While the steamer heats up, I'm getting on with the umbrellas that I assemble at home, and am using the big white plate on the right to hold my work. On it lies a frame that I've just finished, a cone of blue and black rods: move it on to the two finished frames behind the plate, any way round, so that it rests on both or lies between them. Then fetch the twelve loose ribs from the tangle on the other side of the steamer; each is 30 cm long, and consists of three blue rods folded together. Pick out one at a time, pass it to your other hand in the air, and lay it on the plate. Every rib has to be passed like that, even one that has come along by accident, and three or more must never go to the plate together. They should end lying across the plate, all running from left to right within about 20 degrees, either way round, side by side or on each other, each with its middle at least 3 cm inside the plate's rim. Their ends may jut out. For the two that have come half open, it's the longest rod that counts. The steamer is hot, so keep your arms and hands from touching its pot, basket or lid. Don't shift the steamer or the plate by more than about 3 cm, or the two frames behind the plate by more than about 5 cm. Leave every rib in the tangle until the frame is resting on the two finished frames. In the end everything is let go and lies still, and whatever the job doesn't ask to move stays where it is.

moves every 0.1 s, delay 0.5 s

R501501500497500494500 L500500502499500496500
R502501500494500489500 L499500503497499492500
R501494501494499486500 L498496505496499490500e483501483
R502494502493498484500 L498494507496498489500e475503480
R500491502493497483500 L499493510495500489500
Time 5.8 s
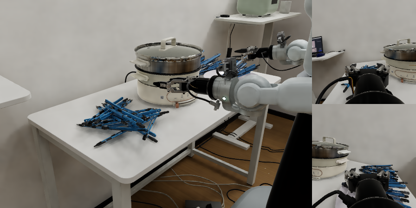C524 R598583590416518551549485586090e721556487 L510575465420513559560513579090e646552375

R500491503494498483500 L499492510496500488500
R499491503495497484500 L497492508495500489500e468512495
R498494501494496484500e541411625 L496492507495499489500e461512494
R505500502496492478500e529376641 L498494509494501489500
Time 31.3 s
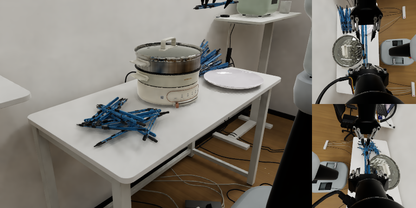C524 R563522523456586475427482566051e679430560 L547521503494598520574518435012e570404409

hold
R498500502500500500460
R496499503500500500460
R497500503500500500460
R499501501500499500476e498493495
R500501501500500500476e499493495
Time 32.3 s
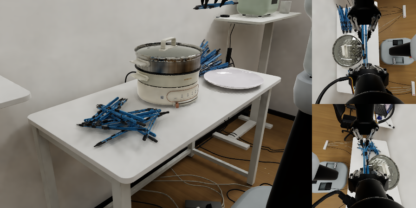C524 R562521524456586474427482566025e678429559 L547521503493598519574518435012e570404410

hold
R500504501 L501504500500500500533
R500508501 L501508500500500500533
R507517506e501499499 L494507493499497499528
R513524511e506502501 L485503485499493499510
R518526518501500500490 L479504482500490499500
R519523519 L478505482501490499500
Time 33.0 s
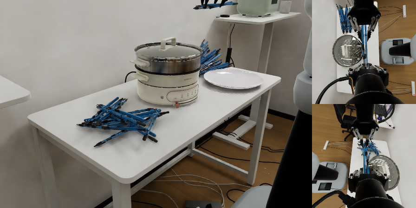C524 R562522524456586474427482565025e678428558 L547521503493598520573518435014e570404410

R521520521499501501490 L478509484500490498500
R521517523 L478512486500489498500
R521515525 L478516490500489498500
R520513526499500501490 L479518491500489498500e493503508
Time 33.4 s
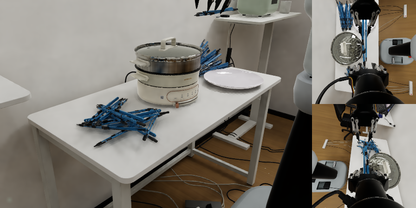C524 R565530529455586475426480565025e680430560 L543524499493598518578517439044e569404410

R519512527e528522507 L480519492500490498500e494503510
R519511527500501502490e529524506 L479520492499491500500
R519511527 L480521493499491499500
R520512526 L480521492499490499500
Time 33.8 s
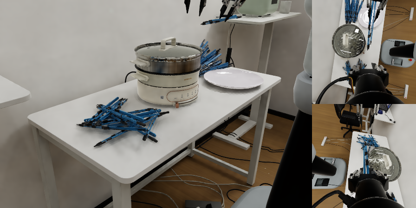C524 R572536537455586475427480565025e687435562 L536527494493598517584515449044e567405408

R519512528499501502490 L479520492500489499500
R518513527e524523502 L480520492500490499500e490506511
R517515528 L479520492500490498500e490507512
R516516526499501502490 L478521492499490499500
